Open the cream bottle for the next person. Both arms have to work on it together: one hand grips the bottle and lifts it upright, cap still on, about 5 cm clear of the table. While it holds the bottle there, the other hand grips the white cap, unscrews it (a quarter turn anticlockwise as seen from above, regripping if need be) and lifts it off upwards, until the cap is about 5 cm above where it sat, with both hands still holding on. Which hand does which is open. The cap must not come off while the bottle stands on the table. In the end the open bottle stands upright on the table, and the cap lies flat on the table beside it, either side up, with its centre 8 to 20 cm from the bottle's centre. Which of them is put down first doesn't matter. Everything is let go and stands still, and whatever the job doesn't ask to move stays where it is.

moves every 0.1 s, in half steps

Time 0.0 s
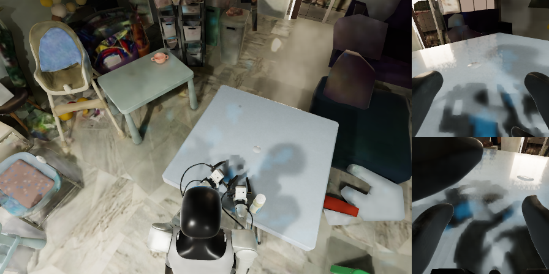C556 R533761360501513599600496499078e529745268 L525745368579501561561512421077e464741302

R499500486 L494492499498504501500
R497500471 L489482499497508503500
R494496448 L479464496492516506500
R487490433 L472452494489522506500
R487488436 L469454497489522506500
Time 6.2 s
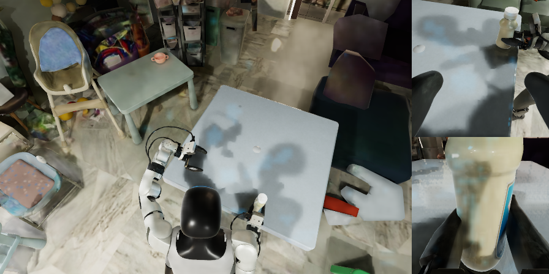C556 R555758331536503593593501464036e528737249 L493719362588543482481498402077e439707326

R489430509503494500490
R469428522503482500490
R451438534503472500490 L500502500e496488501
R434464543503462500490 Le494486499
R425482547501456502490
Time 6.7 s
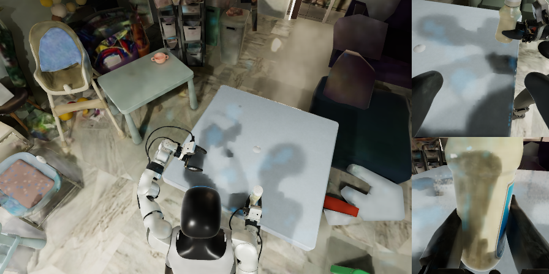C556 R546747336519502598598500481036e531735247 L493719361588544482481498402077e438705326

R445492534501468502490
R445496531501468502490
R439496536501464502490
R448496531501470502490
R445502531498470501490
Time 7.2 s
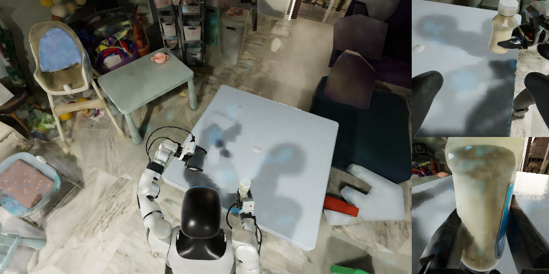C556 R534746344495502600600500505036e536738253 L493719361588543482481498402077e438705326

R438500534498466501490
R447498530501470502490
R447502527500468503490
R439502533500464503490 Le497486500
R448498528500470500490 Le497486500
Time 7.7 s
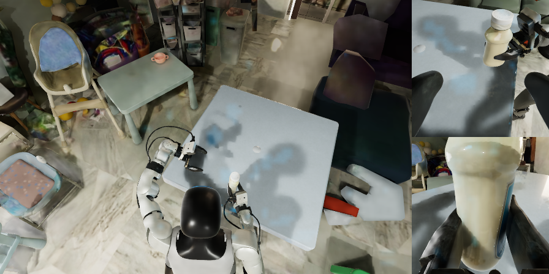C556 R522746351471501596596501529036e540741261 L493719362588544482481499402077e438704326

R448500528500470500490
R441500532500464500490 L503504497
R450498527501470502490
R453500525498472501490
R455500523498472501490
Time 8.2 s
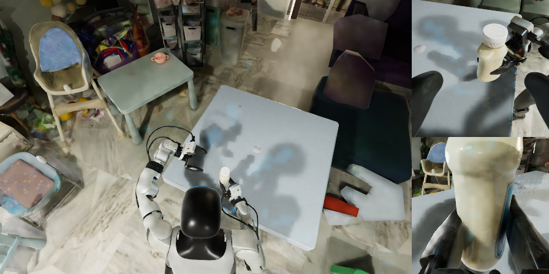C556 R511747357451502587587501549036e542743271 L493719362588543482481498402077e438703326

R451496529501470502490
R468498518500480503490
R476498514500484503490
R477492516501486502490
R475492517503486500490
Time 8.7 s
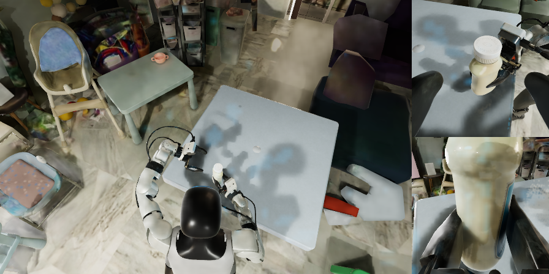C556 R504747360439503579579502561036e542743279 L493719361588544482481498402077e438703326

R481492515503488500490
R484492513501488502490 Le498488501
R486488511503490503490 Le498486501
R486488511504490502490
R486490511504490502490
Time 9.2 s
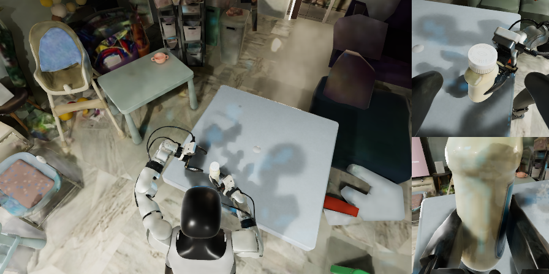C556 R500748362433503574574502567036e542743283 L493719361588544481480498402077e437702326

R487488513504492502490
R492486509504496502490
R495484507
R498484507505498503490
R498484507505498503490
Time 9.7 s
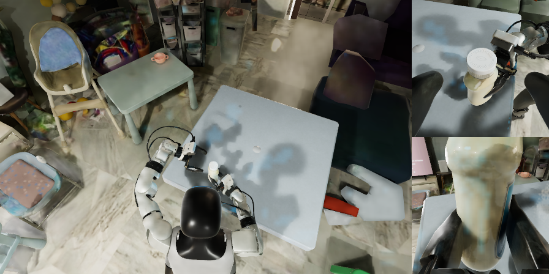C556 R499749362431504573573502569036e542743284 L493719361588543482481498402077e438702326

R499482506505498503490
R499482506505500503490
R499484506
R501488504
R503492503
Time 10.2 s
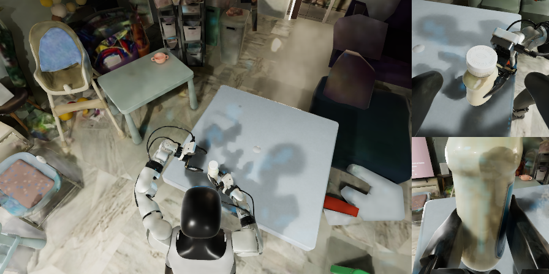C556 R499747363431502572572501569036e542743285 L493719361588544482481498402077e438702326

R501496502
hold
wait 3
L510504500
L520510497
L542520492
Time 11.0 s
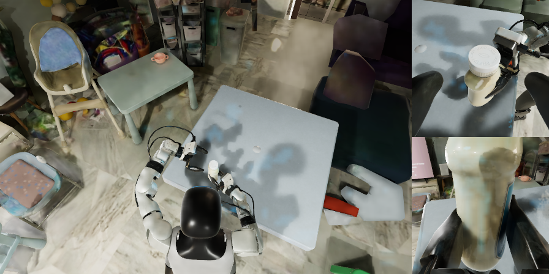C556 R499746363431501572572501569036e542743285 L495719362588544483482499402077e438702326

L556528486
L554532485
L544530488
L531522491
L522518492
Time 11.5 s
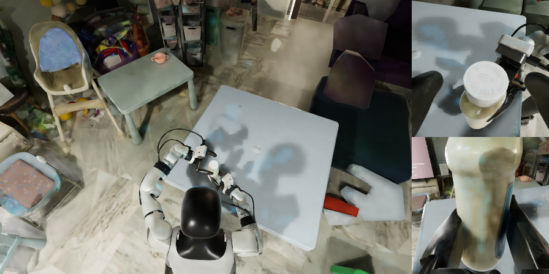C556 R499746363431501572572501569036e542743285 L505723360589543483481499402077e442704328

L511514494500502503460
L505512493498502501460
L502510496498502501460
L503508495498502501460
L502508496498502501460
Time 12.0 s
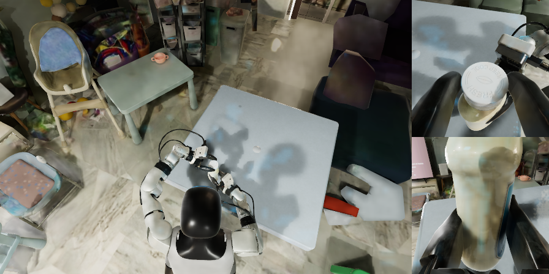C556 R499746363431502573573501569036e542743285 L505724360588543482481499402041e442705328

L502508496498502501460
L502506496498502501460
L503506497498496501490
R499498498500502500490 L502504499498490501490
R500498500501506502490 L502502499498478501490
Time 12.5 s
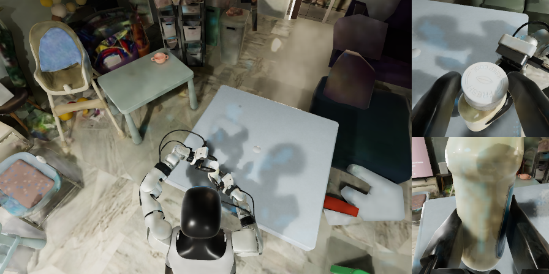C556 R499747363432503573573502568036e542743285 L506725359589544485484499401041e441705327

R500494500501510502490 L500500503499468498490
R501494502503514500490 L498498504499460498490
R500494503501516502490 L498498504497456500490
R500494503501516502490 L497498505498454501490
R500496503501516502490 L497498505498454501490
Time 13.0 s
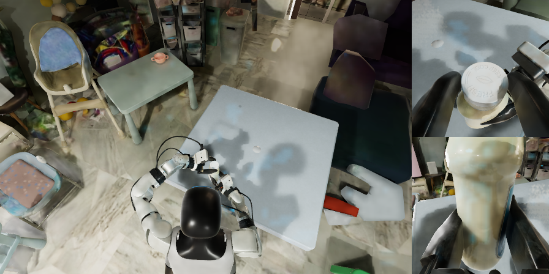C556 R500747363439503579579501561035e540744282 L506725361589544513514500401041e433706323

R498496501503514500490 L497500503498454501490
R498496501501514502490 L495500504497454500490
R497496500501514502490 L494500502497456500490
R497496500501514502490 L493500503496456501490
R497496500501514502490 L493502503497456503490
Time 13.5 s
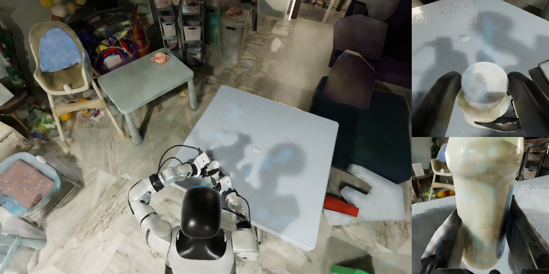C556 R501747364448503585585501552035e538745280 L506724362580543541546501411041e431709321

R497498500500516500490 L493502503497456503490
R497498500500516500490 L493502503498456501490
R496498498500514500490 L491504502498454501490
R496500498500514500490 L491504502498454501490
R496500498500514500490 L491504502497454500490
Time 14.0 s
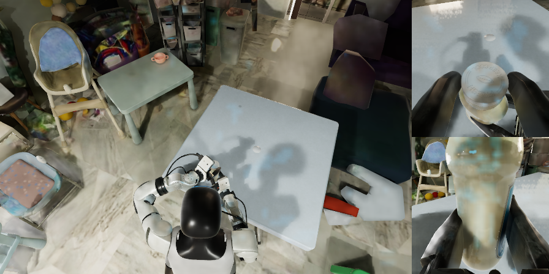C556 R501747364458502591591500542035e535746279 L505724363562543566572501431041e435713322

R496500498500514500490 L491502502497456500490
R495500497500514500490 L491504502497458500490
R495502497500510500490 L493504501498466501490e538526506
R495502497500508500490 L493500501500474503490e532522502
R493502498 L493482501500486503490
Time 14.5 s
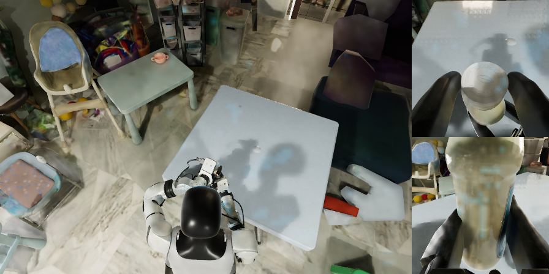C556 R502746365466502594594500534035e532746278 L505723363543543579588501452041e442717324

R492502496 L494466502500492503490
R492504496 L494472502
R495506497 L497470503
R495506497 L497470503
R496506498 L498466504
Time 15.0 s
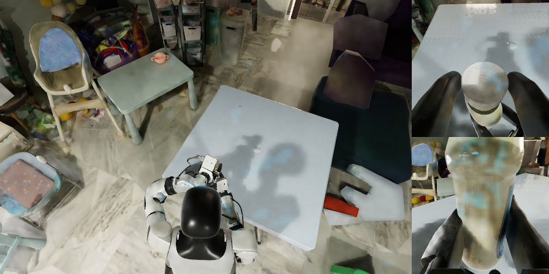C556 R502746365467501594594500533035e532746277 L505717363541544580588502453041e444714326

R496504498 L497472503
R499504498 L495476504
L495480504
L495480507
L495480507
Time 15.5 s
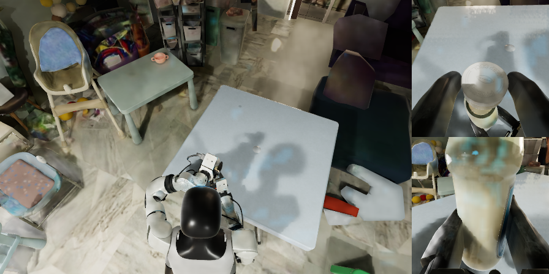C556 R501746364467502594594500533035e532746277 L505713362542544579588501453041e445711327

L494478505
L494484505
L494490505
L495494507
L495494507
L497494505
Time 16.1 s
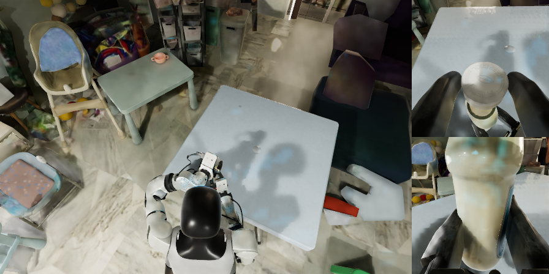C556 R501746364467502594594500533035e532746277 L505712363542544579588501453041e445710328

L495494504
L497494503
L497496503
hold
hold
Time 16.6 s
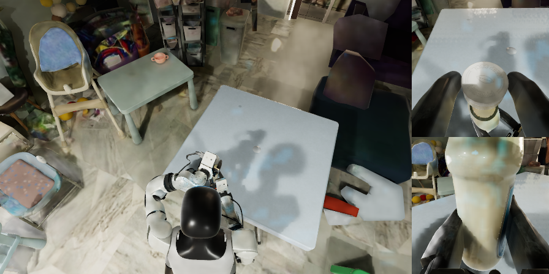C556 R501746364467502594594500533035e532746277 L504711363541544580589502454041e444709327

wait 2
L491500508
L478500515500502500490
L456500528500504500490
L440502538499506498490
L445502537
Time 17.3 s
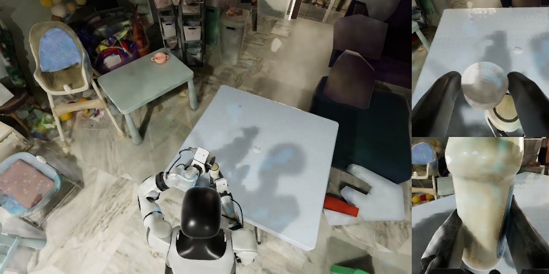C556 R501747364467502594594500533035e532746277 L496711368542544579588501452041e437709325

L448510537500506500490
L446522538500506500490
L436528541e463522470
L448542534502504499490e473532470
L457556529
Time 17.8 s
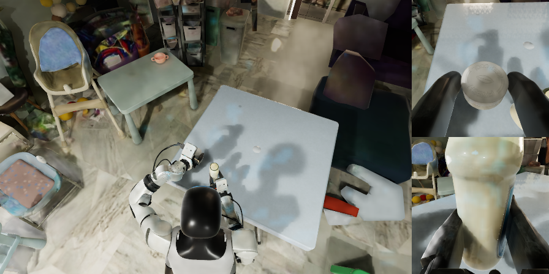C556 R501747364467502594594500533035e532746277 L485718375546546576586500449041e429712319

R500502500 L463564527503506500490
R500506500 L473568521506504501490
R500512500 L484574513504504502490
R500512500 L494578505
R500516500 L501578502503506500490
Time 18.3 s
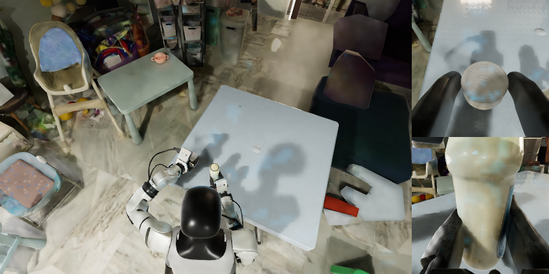C556 R502748364467502594594500533035e532746277 L480734378548545575585500447041e427719313

R497518500 L503582500
R497518500 L503582500
R497520500 L504582499
R497520500 L503584497
R497518500 L503570497
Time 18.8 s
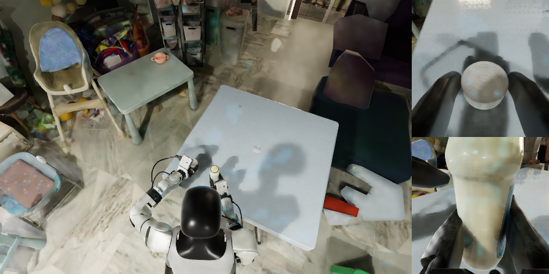C556 R502753364467502595595500533035e531746277 L480752379549545575584499446041e429726310

R497518500 L502566496
R496518501 L503566495
R496518501 L505562493
R497516503 L505552493
R497514503 L504538492
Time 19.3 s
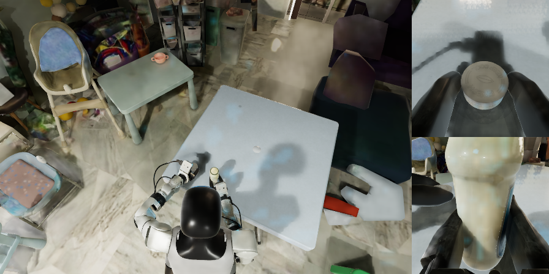C556 R502758364467503594594500533035e531746278 L479763379548544576584500446041e433731308

R496512501 L505528491
R496508501 L505520491
R496506501 L508518491
R497502503 L510516490
R497500503 L510514490
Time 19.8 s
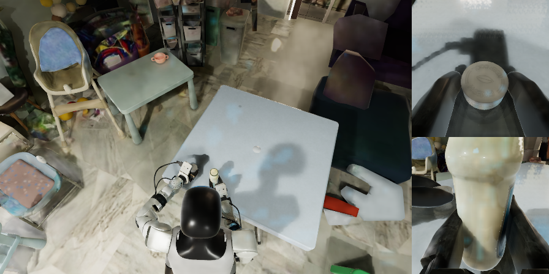C556 R502760364467503594594500533035e530746278 L479766380548544576584501446041e434732308

R497498503501498502540 L510510490500504500539
R497496503501500502540 L510508490500504500539
R497496503501500502537 L510506490499504498534
R498500501500500500517 L508508488497504500514
R500506500 L508508488
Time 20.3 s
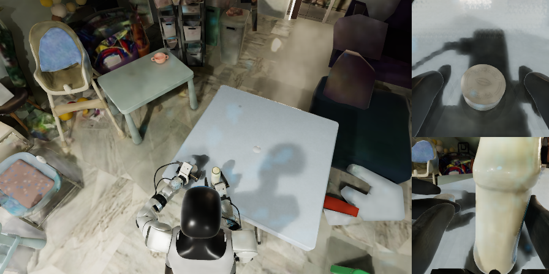C556 R501759364466500594594500534076e530746279 L479767379548544576584501446077e434732308

R500506500 L508504491
R500506500 L506502495
R500506500 L505502496
R504504492 L499496496
R506502482 L498488494
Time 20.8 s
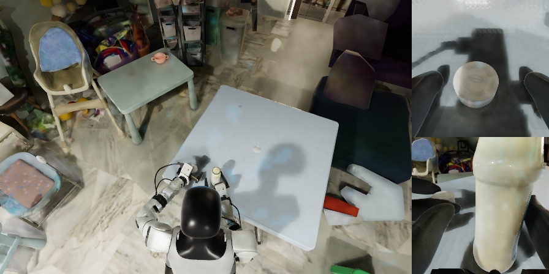C556 R501760363467502594594501533076e530746278 L480767378550545574583500444077e433732307

R515494458 L492472491
R520488445 L488462489
R513484456 L489466493
R513474462 L491458492
R513466456 L487452490
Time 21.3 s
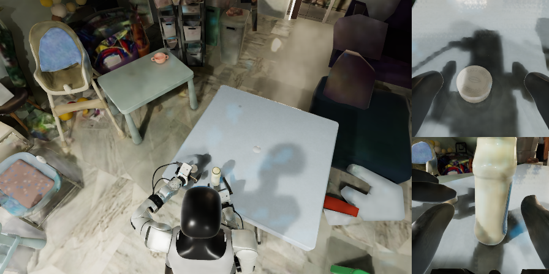C556 R505757354468501595595502532076e532745269 L479761375550545574583501444077e429730306

R513462459 L486448488
R506458472 L491450489
R502470486 L491464492
R500482490 L492474496e492498491
R501494494 L493484501e498504494
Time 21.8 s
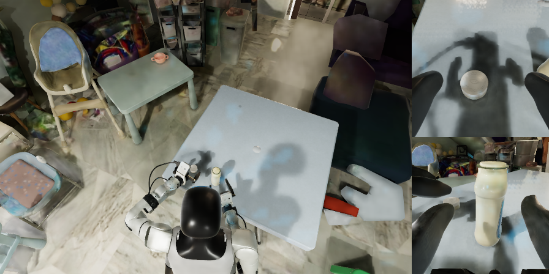C556 R506750351468500595595501532076e534743263 L477754372550545574583500444077e425727305

R501500494 L494488505
R501504494 L494490505
R501506494 L494494505
R501506494 L494494505
R501504494 L494494505
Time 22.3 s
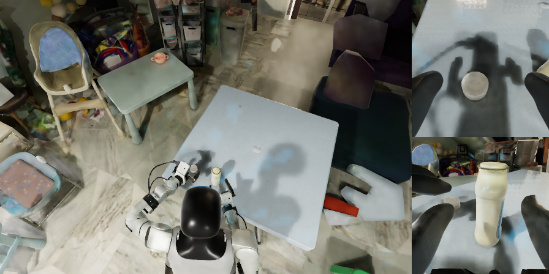C556 R506750350467500595595501533076e534743263 L477753373550545574583500444077e425727304

R499504496 L495496504
L497498503
hold
hold
hold
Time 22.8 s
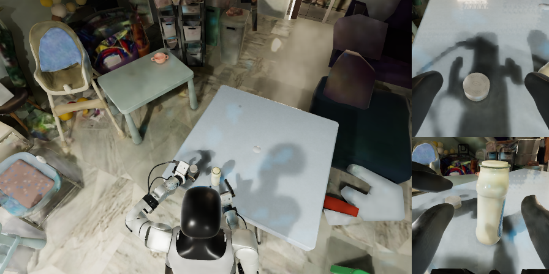C556 R506750350467501594594501533076e534743263 L477752373550545574583500445077e425727304

hold
hold
hold
hold
hold
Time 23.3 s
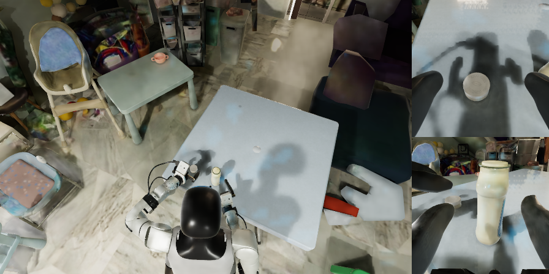C556 R506750350467501594594501533076e534743263 L477752373550545574583500445077e425727304

hold
hold
hold
hold
hold
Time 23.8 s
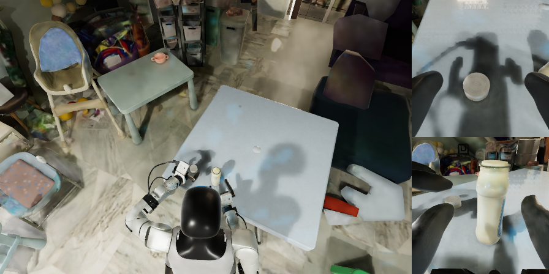C556 R506750350467501594594501533076e534743263 L477752373550545574583500445077e425727304

done
